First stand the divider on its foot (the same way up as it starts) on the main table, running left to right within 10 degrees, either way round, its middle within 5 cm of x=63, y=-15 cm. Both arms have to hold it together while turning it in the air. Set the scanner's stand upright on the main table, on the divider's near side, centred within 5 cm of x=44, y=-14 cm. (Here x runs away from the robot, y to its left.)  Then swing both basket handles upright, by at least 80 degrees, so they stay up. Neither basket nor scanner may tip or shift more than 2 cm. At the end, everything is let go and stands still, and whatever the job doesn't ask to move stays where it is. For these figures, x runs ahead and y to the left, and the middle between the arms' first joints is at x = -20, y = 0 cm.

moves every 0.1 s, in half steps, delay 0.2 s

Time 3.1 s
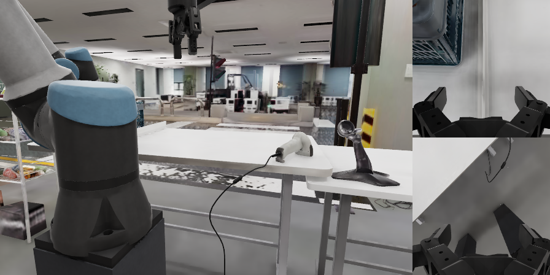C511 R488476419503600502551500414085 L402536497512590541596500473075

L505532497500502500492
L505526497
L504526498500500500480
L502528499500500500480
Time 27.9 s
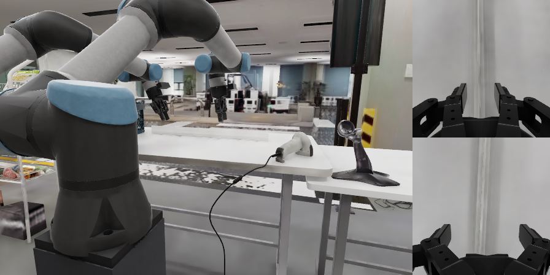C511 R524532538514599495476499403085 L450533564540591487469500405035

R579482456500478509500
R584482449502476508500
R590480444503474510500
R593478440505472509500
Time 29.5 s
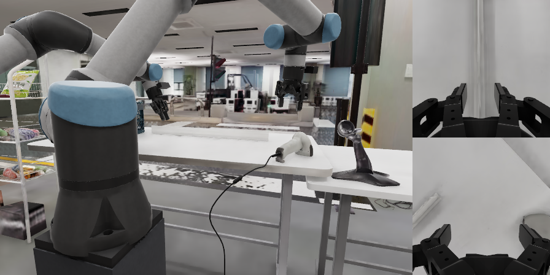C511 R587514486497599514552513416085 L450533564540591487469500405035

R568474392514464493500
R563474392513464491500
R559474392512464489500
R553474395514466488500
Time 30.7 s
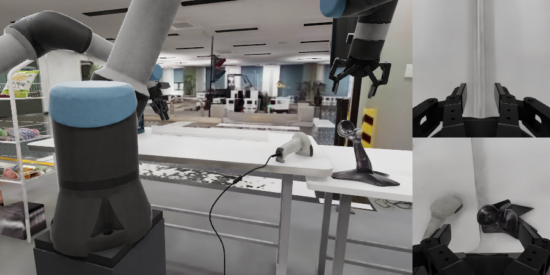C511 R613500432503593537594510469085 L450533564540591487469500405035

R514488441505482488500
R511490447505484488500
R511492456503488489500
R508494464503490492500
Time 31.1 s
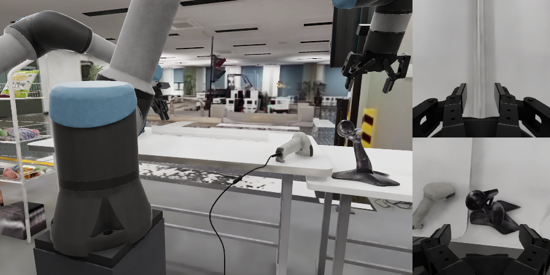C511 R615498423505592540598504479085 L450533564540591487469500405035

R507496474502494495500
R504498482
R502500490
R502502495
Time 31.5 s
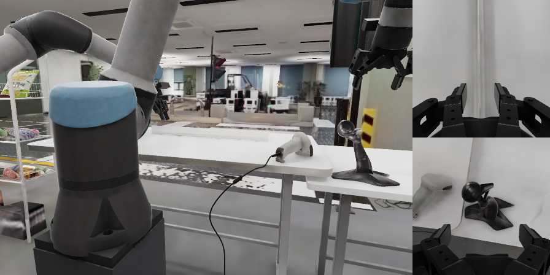C511 R616497418507591541599500484085 L450533564540591487469500405035

R501502497
R501502497
R501502497
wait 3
R503510501502496499500
R508530507509488500500
R516560517516478501500
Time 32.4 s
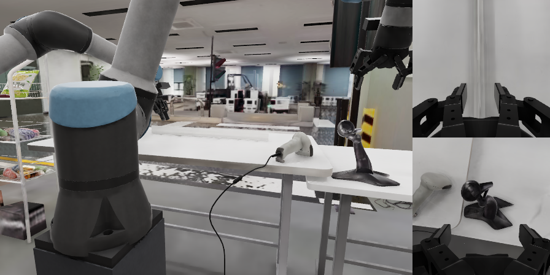C511 R616497418507591542599500484085 L450533564540591487469500405035

R522588525525468500500
R524606528532462497500
R526616527537460494500
R525618525540462490500
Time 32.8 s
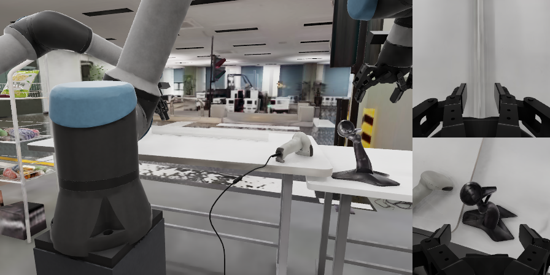C511 R620510422499584555600500502085 L450533564540591487469500405035

R523616522541466488500
R520602517542472485500
R516588510537480485500
R512570505529486487500
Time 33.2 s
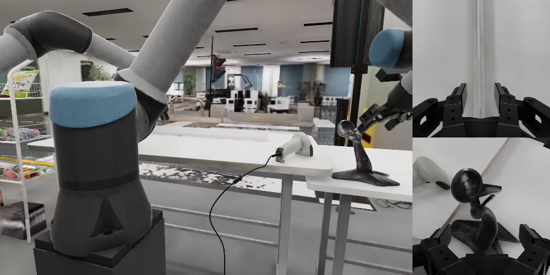C511 R624531426490565575596487524085 L450533564540591487469500405035

R506546503519492492500
R503524501508496498500
R500510500
R500506500
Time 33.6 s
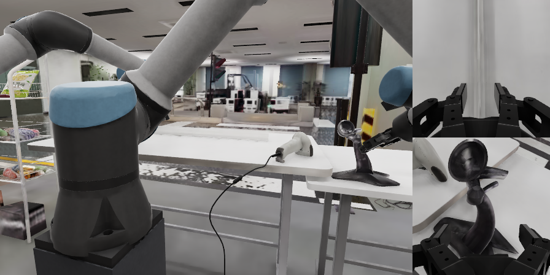C511 R625538427489557581594480527085 L450533564540591487469500405035

R500506500
R500506500
R500506500
hold
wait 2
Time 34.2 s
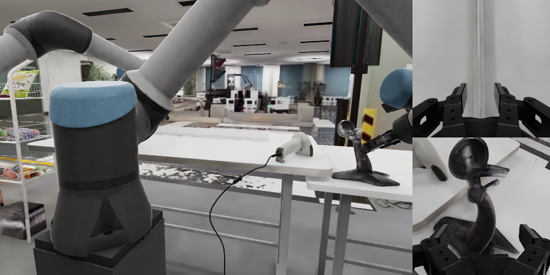C511 R625539427489557581594480527085 L450533564540591487469500405035

hold
R501506511500500500493
R500512521500500500493
R497516529500500500494
R498516530
R496516531
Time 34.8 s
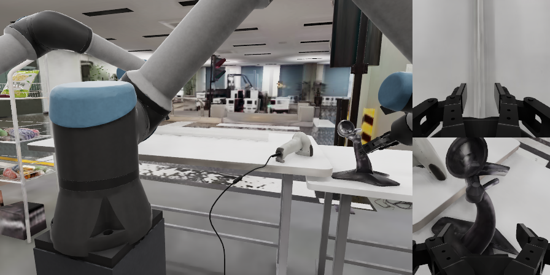C511 R625541430489557581594480527078 L450533564540591487469500405035

R496512522
R496512522500498500490
R495514525500498500490
R493520531500498500491
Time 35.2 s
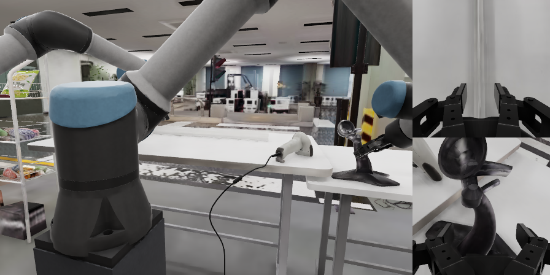C511 R625544433489557581594480527073 L450533564540591487469500405035

R494516528
R495516525500500500492
R495512525502500499492
R495508516502500499489
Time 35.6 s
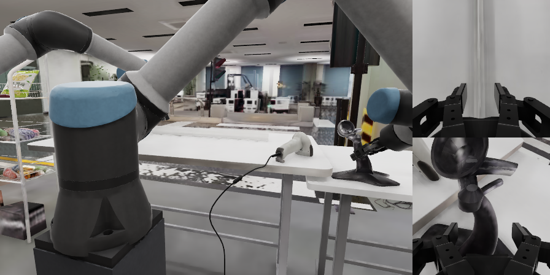C511 R625546437488557581594480527068 L450533564540591487469500405035

R496502509
R496500502500500500460
R496500502500500500460
R497500504500498500460
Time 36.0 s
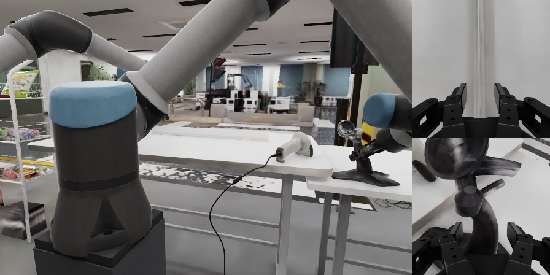C511 R624547439489557581594480527055 L450533564540591487469500405035

R497498504500498500460
R498498501500500500463
R498500501500500500463
R500498500500500500463
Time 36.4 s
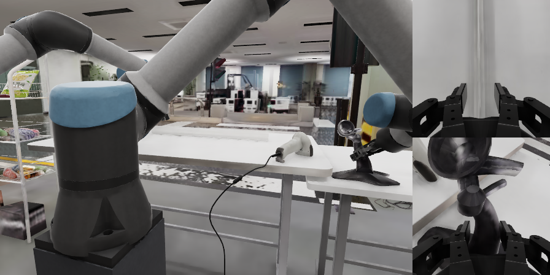C511 R624547439489557581594480527037 L450533564540591487469500405035

hold
hold
hold
hold
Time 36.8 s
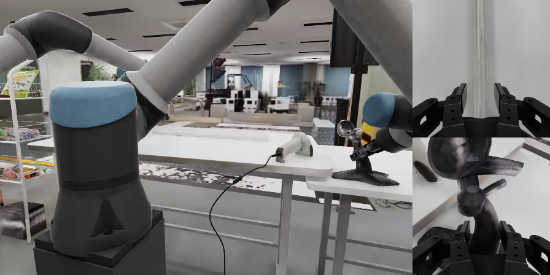C511 R624547439488557581594480528037 L450533564540591487469500405035

R512496496
R521492493
R527490491
R520494492
R512486493
R505478497
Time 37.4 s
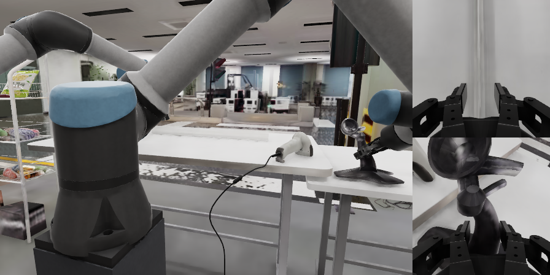C511 R628545438488557581594480528037 L450533564540591487469500405035

R504470498
R504466498
R504464498
R504462498
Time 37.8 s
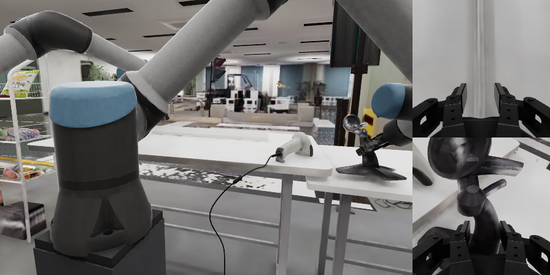C511 R628541438488557581594480528037 L450533564540591487469500405035

R505466497
R505476497
R504488498
R504494498
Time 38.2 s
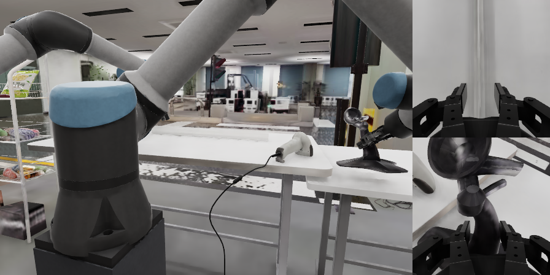C511 R628537438488557581594480528037 L450533564540591487469500405035

R504494498
R504494498
R504494498
R502496499
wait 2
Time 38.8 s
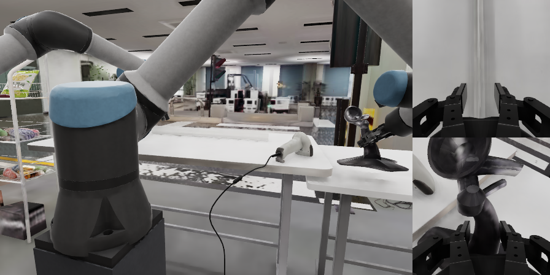C511 R628536438488557581594480528037 L450533564540591487469500405035

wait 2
R504472520
R505404574497500499490
R495316641
R471256685
R471332626
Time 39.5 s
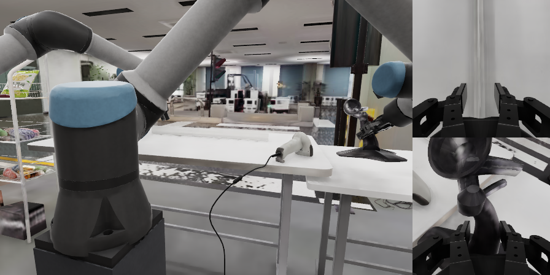C511 R628515454489558581594480527037 L450533564540591487469500405035

R460352609
R464394578503498501490
R468414564
R487480518
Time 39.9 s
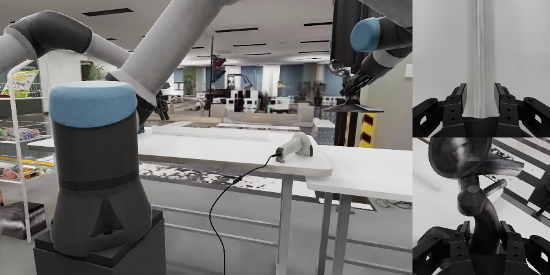C511 R622488473489557581594480528037 L450533564540591487469500405035

R496502505
R496500505
R497502504
R497502504
hold
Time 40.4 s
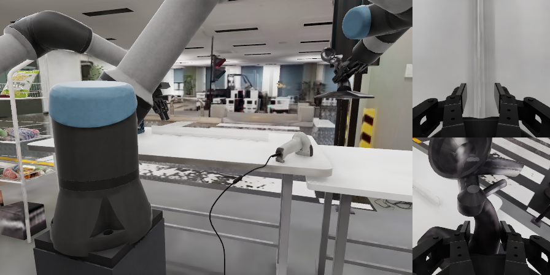C511 R621486474488557581594480528037 L450533564540591487469500405035

hold
R496504505
R484514517498500501490
R466526534496500500490
R444540552496498500490
R424552567495496498490
R403560578495496498490
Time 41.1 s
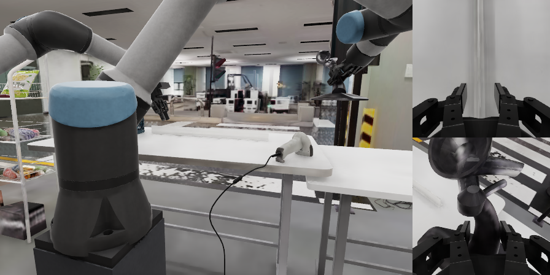C511 R614492481488559580594480529037 L450533564540591487469500405035

R384566585493496499490
R366570589495498498490
R351574590495498498490
R336572584
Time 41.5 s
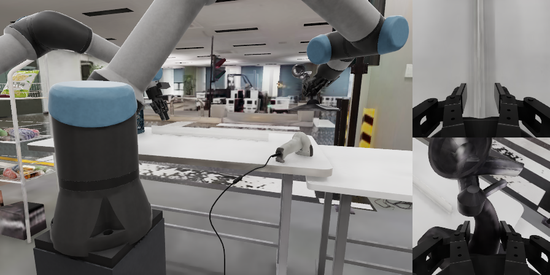C511 R596502494486562578593481532037 L450533564540591487469500405035

R323572577497498499490
R313568565
R305562555
R302556541
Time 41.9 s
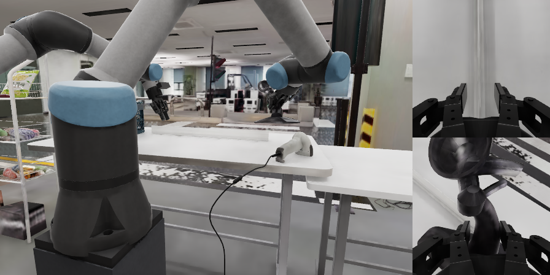C511 R565516509486563576592480533037 L450533564540591487469500405035

R303548529
R308542513504500498490
R318532501
R330526490507502501490
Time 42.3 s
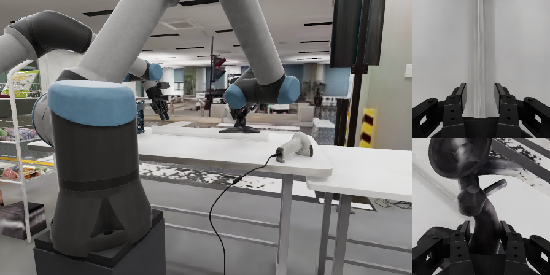C511 R525526515486562577592480533037 L450533564540591487469500405035

R344518483505502502490
R361514476506502503490
R383510475505500502490
R407506477
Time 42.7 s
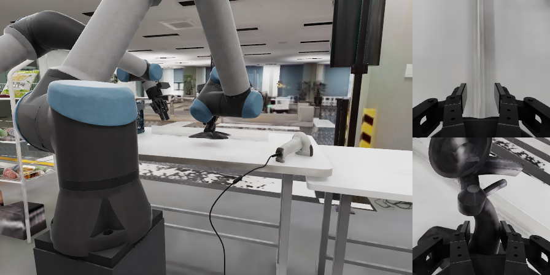C511 R497530512486559579593479531037 L450533564540591487469500405035

R431502480504500503490
R459500486
R483500493
R495500498
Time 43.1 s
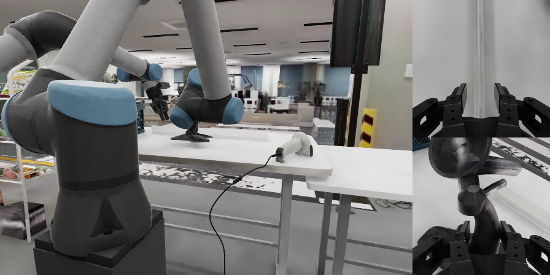C511 R485530509485558580593480531037 L450533564540591487469500405035

R500500500
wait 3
R500512500
R500524500
R500530500
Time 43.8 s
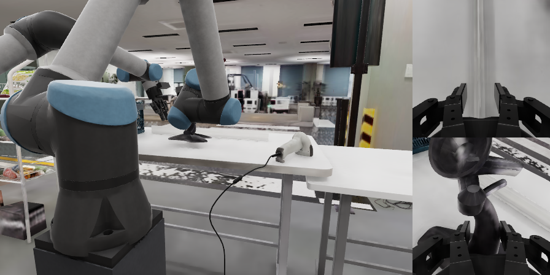C511 R485531509485557581593480531037 L450533564540591487469500405035

R500524500
R500520500
R500514500
R500510500
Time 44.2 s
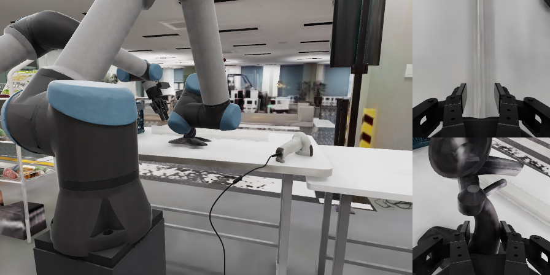C511 R485535508486557581593480531037 L450533564540591487469500405035

R500506500
R500506500
R500504500500500500515
R500502500500500500515
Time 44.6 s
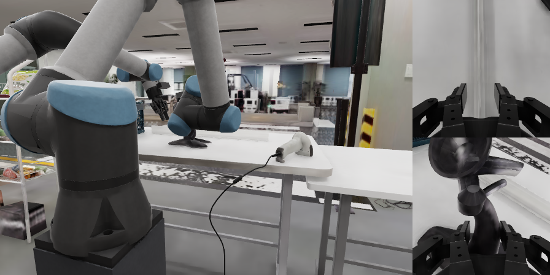C511 R485536508485557581593480531037 L450533564540591487469500405035

R500500500500500500515
R500500500500500500510
hold
hold
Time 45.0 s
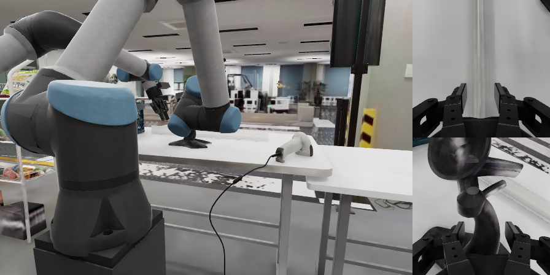C511 R485536508485557581593480531052 L450533564540591487469500405035

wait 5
R502500499500500500516
R501498497500500500516
R502492487500500500527
R504484478500500500516
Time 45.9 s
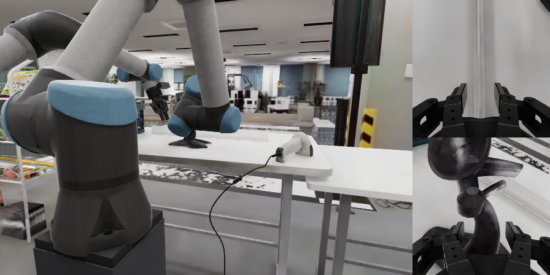C511 R485536508485557581593480531067 L450533564540591487469500405035

R506480472500500500511
R506478472
R507478471
R507478471
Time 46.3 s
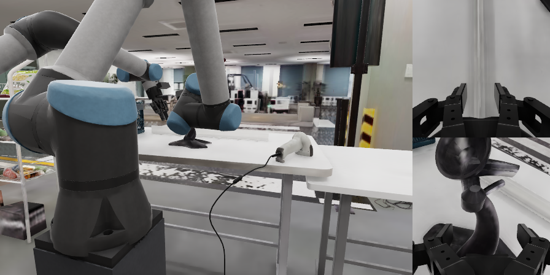C511 R485533504485557581593480531080 L450533564540591487469500405035

R507482478
R506480481502502499505
R506478481502502499505
R506472477500500500505
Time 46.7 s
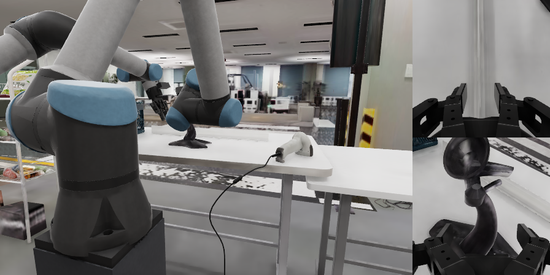C511 R486530500486557581593480531082 L450533564540591487469500405035

R506472477
R505476479
R505474484
R505470488
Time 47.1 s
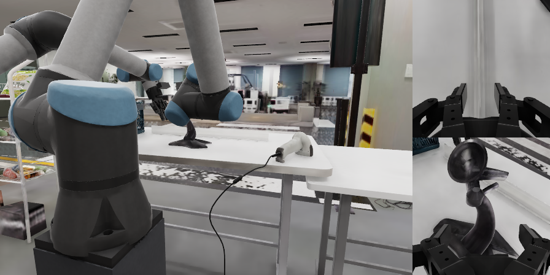C511 R487526497485557581593480531085 L450533564540591487469500405035

R505466488
R505466488
R503472489
R503482492
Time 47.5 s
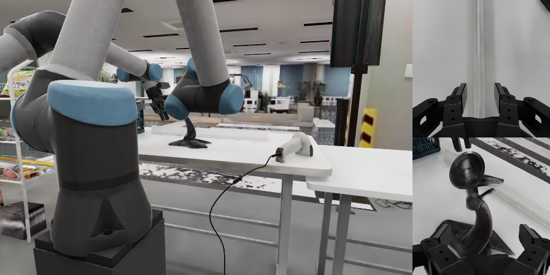C511 R487521495485557581593480531085 L450533564540591487469500405035

R500494496
hold
hold
hold
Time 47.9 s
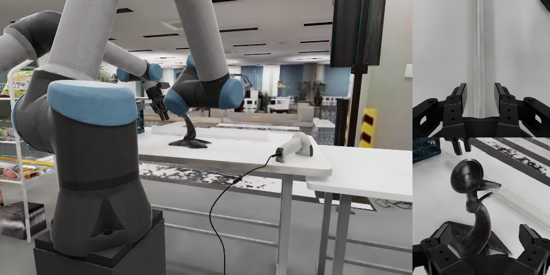C511 R487519494485557581593480531085 L450533564540591487469500405035

L479480502501500506500
L429428506506498520500
L361358505512496536500
L304300497518496547500
L279282478518498552500
L356358480510500533500
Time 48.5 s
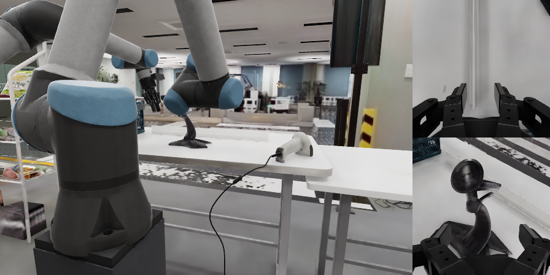C511 R487518494485557581593480531085 L424507563518598494470500404035

L378384474508500528500
L415420479505500518500
L429432481506500515500
L481482494
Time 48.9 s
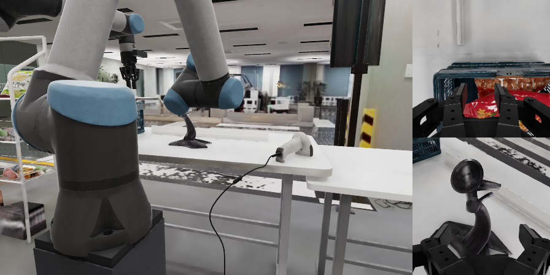C511 R487518494485557581593480531085 L403487559502600499470500404035

hold
hold
hold
hold
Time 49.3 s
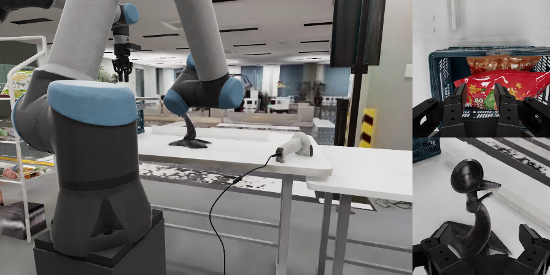C511 R487518494485557581593480531085 L401485559500600500470500405035

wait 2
L499504507
L496516527507498496500
L493536551515498494500
L486552573522498491500
L481560584527500491500
L476564587529498491500
L473564582529498491500
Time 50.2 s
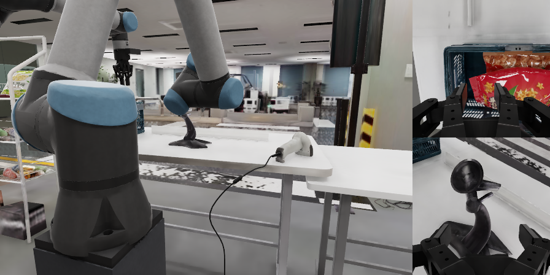C511 R487518494485557581593480531085 L398493572506599515472516405035

L471556569526498493500
L472546555521498493500
L481532533514498497500
L490520515
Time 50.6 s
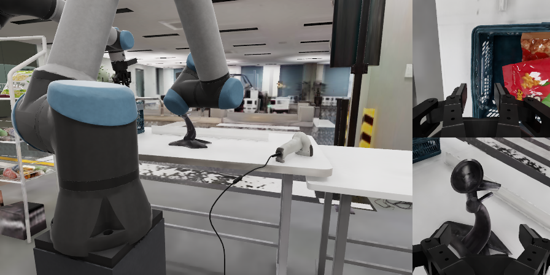C511 R487518494485557581593480531085 L394501584510594531474533409035

L496512505
L498508501
L498508501
L498506501
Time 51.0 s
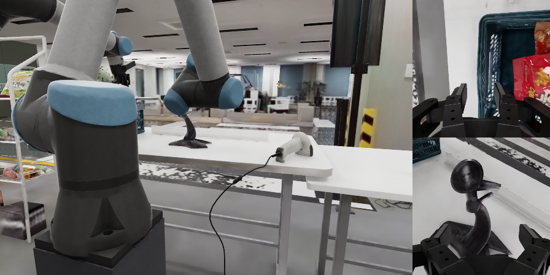C511 R487518494485557581593480531085 L393503585510594533475535410035

L499504503
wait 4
L502510504
L501516506
L502520508
